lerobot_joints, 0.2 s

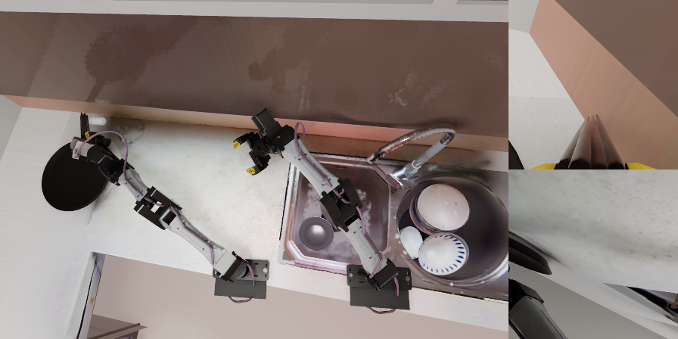R joints 40 139 131 -52 -43 100, 362 219 356, -16 76 -64, -78 -49 -39, 79. L joints 55 166 143 21 2 -24, 451 849 342, 61 79 -3, 73 -55 41, 26. Camera 2 -2 1373, 30 17 -94, 6 -99 -16
{"right_j1.pos": 40.1, "right_j2.pos": 138.6, "right_j3.pos": 130.9, "right_j4.pos": -52.3, "right_j5.pos": -42.8, "right_j6.pos": 99.7, "right_grip.pos": 84, "left_j1.pos": 54.5, "left_j2.pos": 165.6, "left_j3.pos": 143.0, "left_j4.pos": 21.1, "left_j5.pos": 2.2, "left_j6.pos": -24.0, "left_grip.pos": 27}

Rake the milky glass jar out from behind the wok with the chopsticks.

{"right_j1.pos": 40.1, "right_j2.pos": 138.6, "right_j3.pos": 130.9, "right_j4.pos": -52.3, "right_j5.pos": -42.8, "right_j6.pos": 99.7, "right_grip.pos": 85, "left_j1.pos": 55.3, "left_j2.pos": 161.3, "left_j3.pos": 140.8, "left_j4.pos": 13.4, "left_j5.pos": 4.7, "left_j6.pos": -28.6, "left_grip.pos": 0}
